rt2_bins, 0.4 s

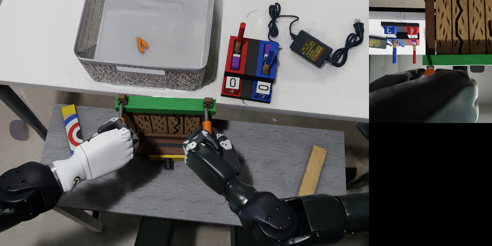R 420 28 147, 88 3 -47, -2 100 1, 15, tips -29 90 166, -31 131 175, -32 98 117, -51 101 113, -69 103 108. L 413 195 146, 88 3 -48, 3 -100 1, 15, tips -12 101 167, -14 138 177, 0 104 118, 20 108 119, 38 109 119. Camera 150 50 875, 36 3 -93, 8 -100 0

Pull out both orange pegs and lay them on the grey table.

0 107 115 85 130 129 131 255 128 128 128 128 128 128 128 128 128 128 128 128 128 128 128 112 137 86 128 130 126 255 128 128 128 128 128 128 128 128 128 128 128 128 128 128 128
